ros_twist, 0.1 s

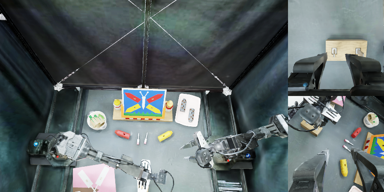R -61 -184 335, -11 77 -63, 85 41 35, 39. L -153 -23 107, -4 -21 -98, -99 11 2, 33. Camera -217 18 1244, 43 -2 -90, 2 -100 3

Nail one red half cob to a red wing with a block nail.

right_twist: {linear: {x: -0.002, y: 0.003, z: 0.005}, angular: {x: 0.00, y: 0.00, z: 0.00}}
right_gripper: {position: 0.040}
left_twist: {linear: {x: 0.000, y: 0.000, z: 0.000}, angular: {x: 0.00, y: 0.00, z: 0.00}}
left_gripper: {position: 0.032}
